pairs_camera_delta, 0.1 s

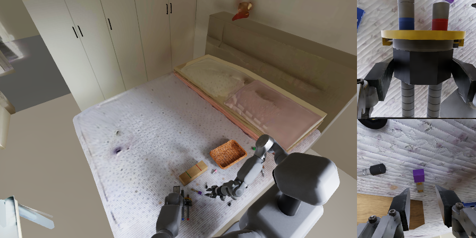R 213 564 1432, -54 37 75, -42 66 -62, 35. L 46 582 1277, 23 43 87, 97 -12 -20, 64. Camera 1495, 0 -69 -73

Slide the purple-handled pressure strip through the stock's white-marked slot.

R: position x=-4 y=+2 z=+5 rotation rx=-0.1 ry=+0.0 rz=+0.3 grip=+1 | L: position x=-1 y=-1 z=+0 rotation rx=-0.2 ry=+0.0 rz=-0.1 grip=-20
